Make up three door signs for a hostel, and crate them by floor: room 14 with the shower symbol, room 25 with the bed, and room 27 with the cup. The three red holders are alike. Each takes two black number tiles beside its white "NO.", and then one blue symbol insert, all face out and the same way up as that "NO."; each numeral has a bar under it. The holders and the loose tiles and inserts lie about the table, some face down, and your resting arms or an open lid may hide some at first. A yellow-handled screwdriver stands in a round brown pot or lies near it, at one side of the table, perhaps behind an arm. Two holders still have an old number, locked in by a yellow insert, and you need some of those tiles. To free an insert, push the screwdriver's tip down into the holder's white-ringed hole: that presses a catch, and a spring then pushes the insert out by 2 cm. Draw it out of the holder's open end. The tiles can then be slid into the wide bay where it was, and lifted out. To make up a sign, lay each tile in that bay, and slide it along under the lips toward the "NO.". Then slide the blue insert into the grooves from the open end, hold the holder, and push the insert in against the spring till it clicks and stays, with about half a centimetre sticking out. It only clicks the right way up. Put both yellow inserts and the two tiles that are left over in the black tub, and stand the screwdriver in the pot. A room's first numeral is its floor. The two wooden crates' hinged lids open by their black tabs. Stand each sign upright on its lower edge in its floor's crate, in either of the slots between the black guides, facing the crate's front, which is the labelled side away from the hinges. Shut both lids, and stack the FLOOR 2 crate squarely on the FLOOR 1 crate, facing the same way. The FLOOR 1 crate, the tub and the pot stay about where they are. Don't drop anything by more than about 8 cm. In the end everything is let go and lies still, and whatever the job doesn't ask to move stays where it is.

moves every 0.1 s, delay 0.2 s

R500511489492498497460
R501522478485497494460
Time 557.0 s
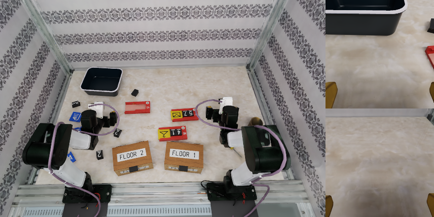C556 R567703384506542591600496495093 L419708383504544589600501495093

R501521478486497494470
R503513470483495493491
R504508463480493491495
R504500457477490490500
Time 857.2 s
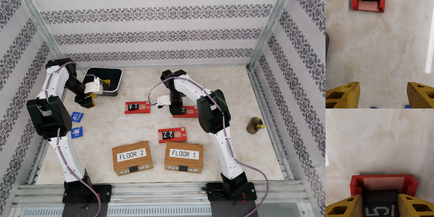C556 R512715387501600500494500600033 L413690386537593503510499401046

hold
hold
R500502499
R500503500
R500505501
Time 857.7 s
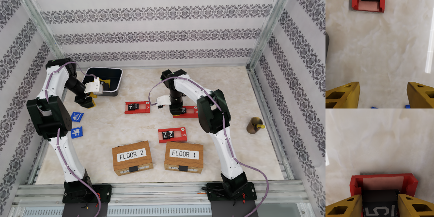C556 R512714386502600499494501600033 L413690386537593503510499401046

R500507501501500500500
R499506501
R499506501
R499506501
R499506501
R499506501501500500520
R499506500501500500520
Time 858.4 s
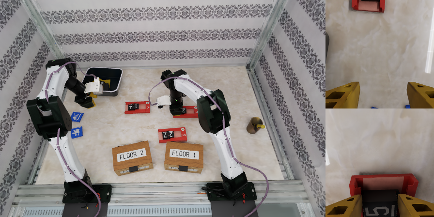C556 R512715386502600499494501600033 L413690386537593503510499401046

R499505501501500501513
R499503501
R498500502
R498498502
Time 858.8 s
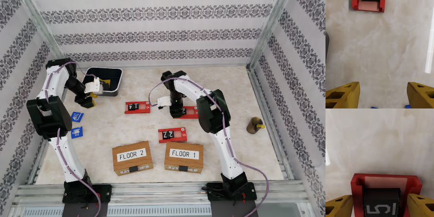C556 R512716386502600498495502600052 L413690386537593503510499401046

R502498501500501500500
R505498501500502500500
R506498501499503500500
R509498501499504501500
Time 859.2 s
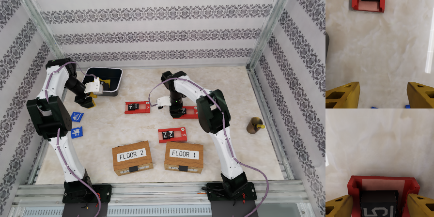C556 R512717386502600500495501600052 L413690386537593503510499401046

R510497501499505501500
R508497500499504501500
R506497499
R505497499
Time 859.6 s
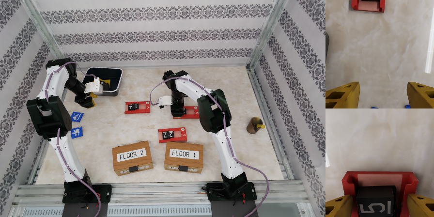C556 R514717387501600499498501600052 L413690386537593503510499401046

R505497499
R504497498
R504497498
R504497498
R503497498
R501497498
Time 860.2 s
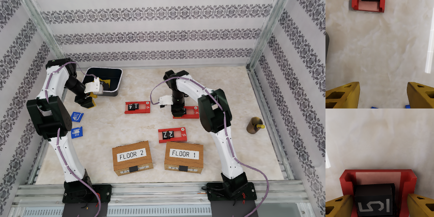C556 R515717388501600499500501600052 L413690386537593503510499401046

R500497497
R499497497
R499497497
R499497498
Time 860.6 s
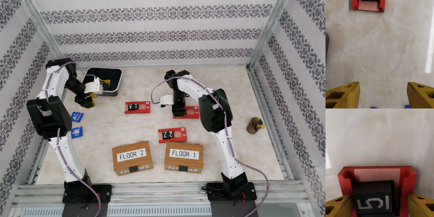C556 R515717388501600499501501600052 L413690386537593503510499401046

R499498498
R499497498
R499497498
R499498498
R499498498
R499498499
R499498500
R499498501
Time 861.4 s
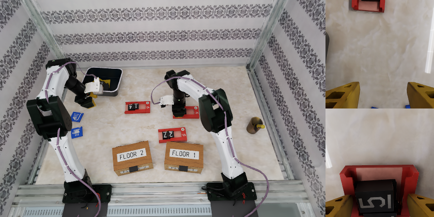C556 R516717387501600498501502600052 L413690386537593503510499401046

R499498501
R499498501
R498497502
R498496502
R499496502
R499496503
R498496503502499500478
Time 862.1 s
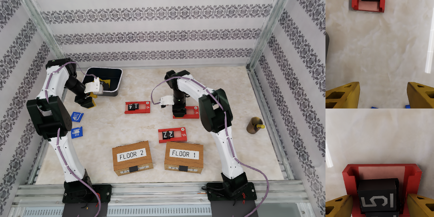C556 R516717387502600497501503600052 L413690386537593503510499401046

R498496503502499500478
R498496504502499501488
R499497504
R499497504
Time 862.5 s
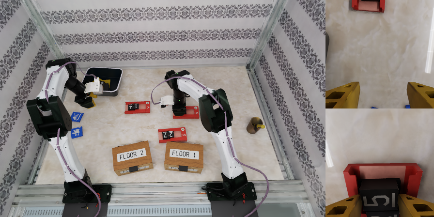C556 R516716387502600497501503600034 L413690386537593503510499401046

R498498503
R499498503501500500507
R499499503
R499499503
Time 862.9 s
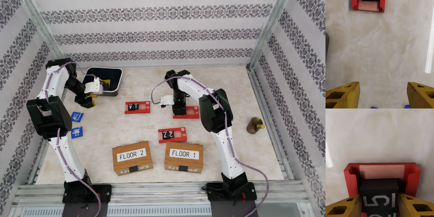C556 R516716387501600498501502600034 L413690386537593503510499401046

hold
R500501501500500500517
R501501500500500500517
R500502500500500500510
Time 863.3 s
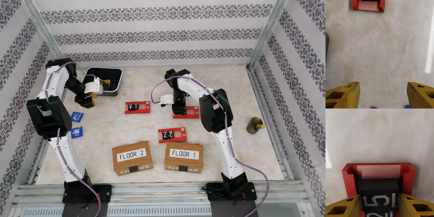C556 R516715387501600499501501600040 L413690386537593503510499401046

hold
hold
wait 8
R500492497498500500500 L488502499501503504540
R500482493497500500500 L476505498502505509540
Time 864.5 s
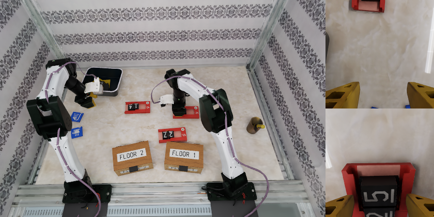C556 R516715387501600499501501600050 L413690386537593503510499401046

R497474496498501505500 L462507498502507512525
R493468499499501510500 L451508497502507515505
R490465500500502514500 L448508498502507515500
R487467504501502517540 L447509499501507516500
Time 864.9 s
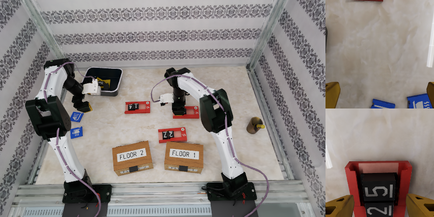C556 R514712387498600498501502600050 L405691385530595503507500400089

R485470507502503519540 L448509501501507516500
R482474510503503520524 L447509502501507516500
R484481509503502516500 L460507503501506512500
R482486511504502517500 L459507506502505512500
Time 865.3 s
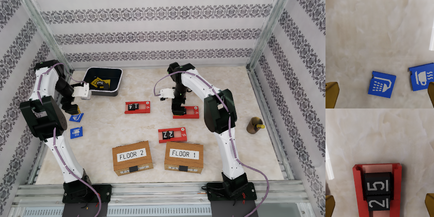C556 R512705388484599499503501600091 L391693383518598501502501400089

R481489511504502518500 L457509509502504513500
R480492513504502520500 L450510511503504515500
R484493511503502517500 L458509509502503512500
R482494512503502520500 L468520507501503511500
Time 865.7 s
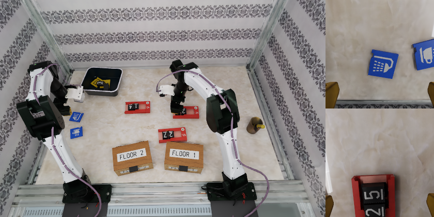C556 R508703390470596501504500600092 L380696384509600502500502400089

R479494512503502523500 L476531507500502510500
R480493511503502522500 L482532505500502508500
R478492513504501525500 L489535499497501505500
R475491515505500528500 L494532497497501502500
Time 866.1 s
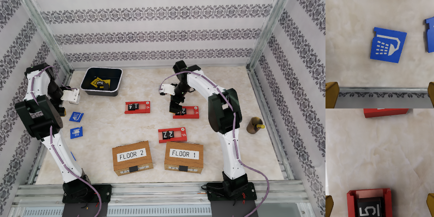C556 R505705392458591502505500600093 L374700385502600503499503400089

R472492515505499531500 L495524497
R471491516505498532500 L495517498
R470490515505496533500 L494511500
R469492514505494533500 L494509500
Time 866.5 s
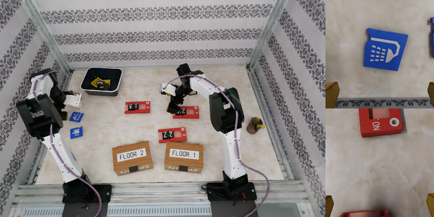C556 R500707394440580503506500600093 L374707384502600500498500400089

R470498511503493532500 L495509498
R471506508501492531500 L495508498
R474519503498492524500 L496506497
R478526499496493518500 L497503498
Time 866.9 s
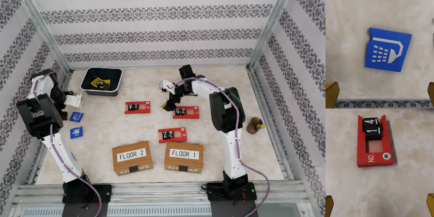C556 R492703398418557505502495600093 L373709384501600500498500400089

R481525497496494513500
R485519497496495510500
R486518496496496507500
R486519494496497505500
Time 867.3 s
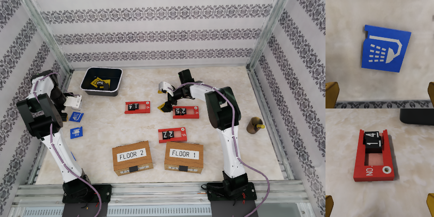C556 R488707399411546501499496600093 L372710384500600500498500400089

R485521493496497503500
R485522492495497502500
R486525492494498501500
R487525493494498501500
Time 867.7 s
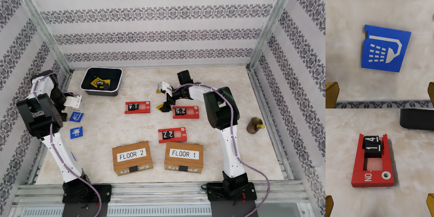C556 R485707399410544500498495600093 L372710384500600500498500400089

R490523495495499501500
R492521496496499501500
R494520497496499501500
R495521496496499501500
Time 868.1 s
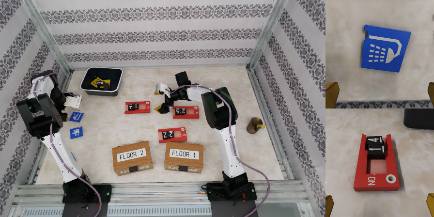C556 R484708398410544499498497600093 L372710383500600500498500400089

R495521496496499500500
R495521496496499500500
R496519495496499500500
R497511496497499501500
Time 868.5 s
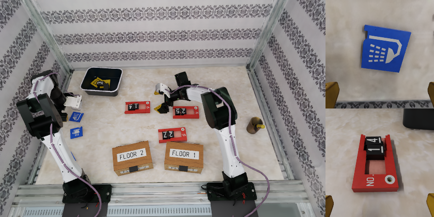C556 R483710398410544499498497600093 L372710383500600500498500400089

R498502498
R499497500
R499497500
R500498500
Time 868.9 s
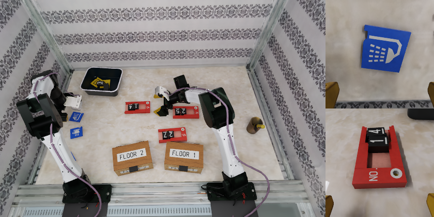C556 R482714397410544498498500600093 L372710383500600500498500400089

hold
hold
hold
R493501503 L500505505502500501500
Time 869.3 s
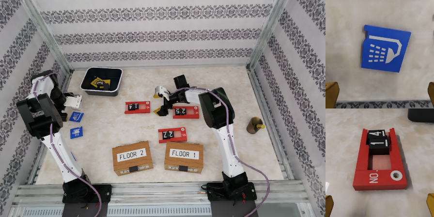C556 R482714397410543497497500600093 L372710383500600500498500400089

R486502505501502501500 L500511510504501502500
R479504504 L500517509503501502500
R477504504 L499517509503500502500
R479503505503501500500 L499516508502500502500
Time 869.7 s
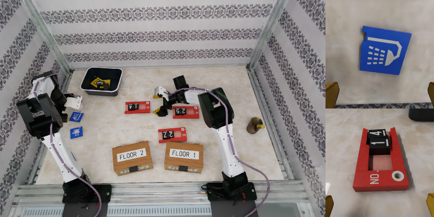C556 R481715396409542496497502600093 L372712383500600500498500400089

R485504508503502499500 L500516507
R490502511504503499500 L501514506
R491500512504503499500 L502515504
R491499512504503498500 L503514503
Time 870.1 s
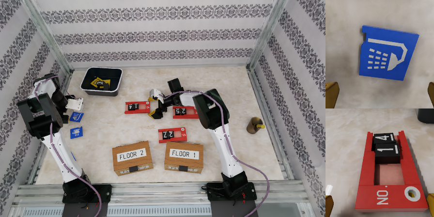C556 R474718394409541494495503600093 L372715384499600501498501400089

R490500511504503498500 L503515503499500500500
R489502509504503498500 L503513503
R491502509504503498500 L503512504
R494501510504503498500 L503511504
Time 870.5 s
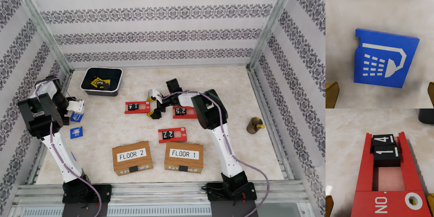C556 R472718394409541493494503600093 L372717383499600500498500400089

R496499511504503498500 L503510504
R497498511504503498500 L502508504
R497497511504503498500 L502508504
R497498511504503498500 L502508504
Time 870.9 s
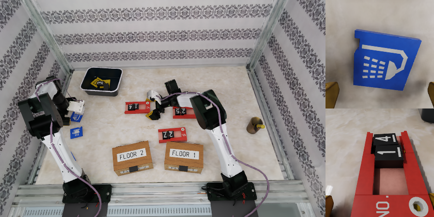C556 R471719394409541493494503600093 L372718383499600501497501400089

R498499508503503499500 L502507503
R499501505 L502504502
R500502503 L500501502
hold
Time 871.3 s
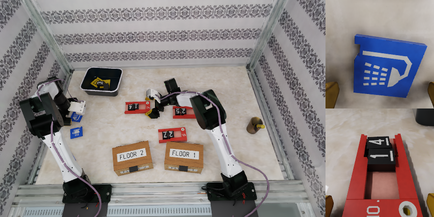C556 R471718396409542497496500600093 L373720384499600500497500400089

hold
hold
hold
hold
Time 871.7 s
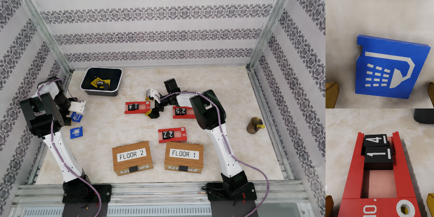C556 R471719396409542498497500600093 L373720384499600500497500400089

hold
hold
R500499499500499500469 L500500500500500499460
R500499499500499500469 L500499500500500499460
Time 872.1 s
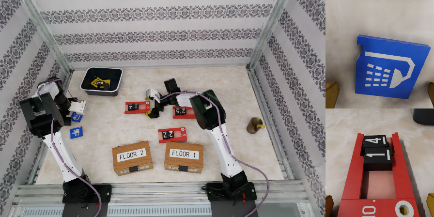C556 R470719397409542498497500600093 L373720384499600500498500400089

R500500499500499500483 L500499500500500499478
R500499499500499500492 L499499500500500500492
R501499499500499500492 L499499500499500500492
R501499499500499500492 L499499500499500500492
